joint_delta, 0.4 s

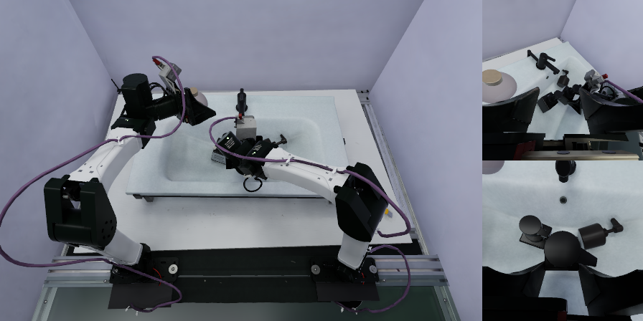R joints 53 106 83 -33 34 39, 334 1 124, 74 2 -67, 5 -100 2, 63. L joints -8 91 71 7 52 -16, 419 118 277, 53 -84 -13, -72 -53 45, 87. Camera -112 12 854, 51 0 -86, 0 -100 0

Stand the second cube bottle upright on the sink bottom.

R501544448597551509487 L500500500500500500501
